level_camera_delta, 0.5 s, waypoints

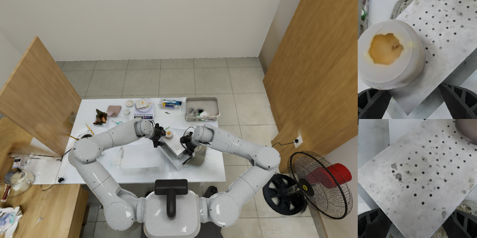R 13 1134 516, -42 90 11, 7 -8 99, 57. L -121 1132 582, 42 89 18, -5 22 -97, 56. Camera 1293, -2 84 54, 100 2 0

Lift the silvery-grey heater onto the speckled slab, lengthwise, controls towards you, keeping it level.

R518484497505531504485 L567490511500536496486
